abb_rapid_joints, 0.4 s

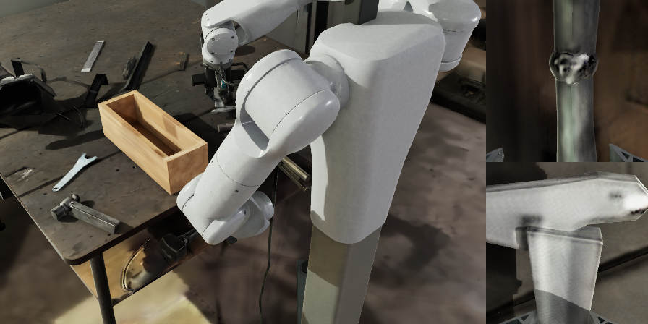R joints 9 -77 -36 -74 -1 2 60, 526 -75 372, 30 -16 -94, 48 88 0, 21. L joints 66 -74 -4 -57 3 41 20, 407 74 68, 73 2 -68, -68 -2 -73, 47. Camera -446 660 1107, 60 -51 -62, -65 -76 0
T_ROB_R: MoveAbsJ [9.3,-77.1,-35.7,-73.9,-1.0,1.9,60.4], vmax, fine, tool0;
T_ROB_R: g_MoveTo 20.8;
T_ROB_L: MoveAbsJ [66.4,-74.2,-3.5,-56.6,2.9,41.1,20.2], vmax, fine, tool0;
T_ROB_L: g_MoveTo 47.2;

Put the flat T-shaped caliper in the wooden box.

T_ROB_R: MoveAbsJ [12.5,-76.1,-34.4,-75.5,0.2,1.1,62.5], vmax, fine, tool0;
T_ROB_R: g_MoveTo 0.0;
T_ROB_L: g_MoveTo 47.8;
